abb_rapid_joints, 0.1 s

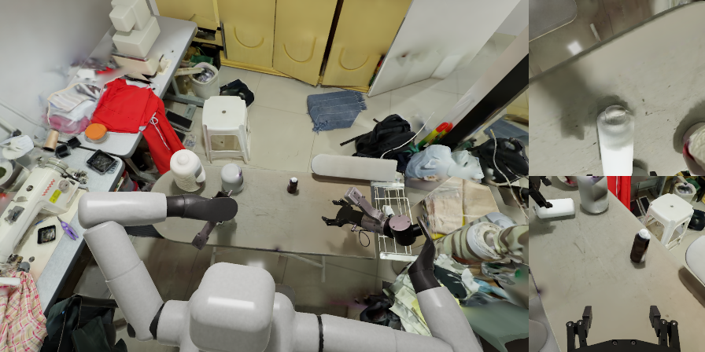R joints 46 99 -52 -111 68 19 47, 388 -275 166, 41 67 -62, 85 -53 -1, 70. L joints -124 29 127 -114 17 -30 -61, 403 122 90, 34 13 -93, 37 89 26, 69. Camera 19 -47 1144, 45 2 -89, 7 -100 2
T_ROB_R: MoveAbsJ [45.6,99.2,-51.9,-111.4,67.6,19.0,46.7], vmax, fine, tool0;
T_ROB_R: g_MoveTo 69.7;
T_ROB_L: MoveAbsJ [-123.9,28.7,127.0,-113.9,17.3,-29.7,-60.7], vmax, fine, tool0;
T_ROB_L: g_MoveTo 68.6;

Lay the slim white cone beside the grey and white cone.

T_ROB_R: g_MoveTo 70.5;
T_ROB_L: MoveAbsJ [-120.1,27.8,128.5,-112.0,21.0,-28.3,-58.8], vmax, fine, tool0;
T_ROB_L: g_MoveTo 70.5;
